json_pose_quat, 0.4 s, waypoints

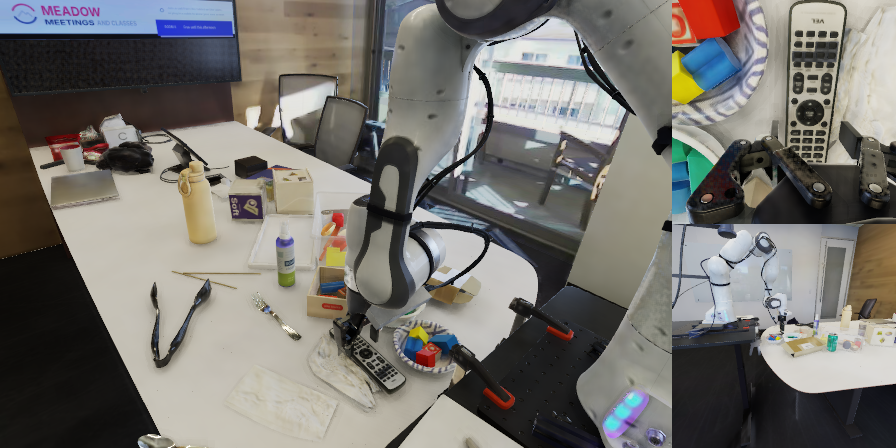R 433 90 35, 0 -1 -100, 7 100 -1, 66. Camera 12 542 648, 67 -58 -46, -65 -76 2
{"arm": {"position": [0.433, 0.090, 0.035], "rotation": [0.001, -0.036, -0.999, 0.004], "gripper": 0.066}}

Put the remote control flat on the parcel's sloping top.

{"arm": {"position": [0.434, 0.091, 0.020], "rotation": [0.000, -0.037, -0.999, 0.003]}}
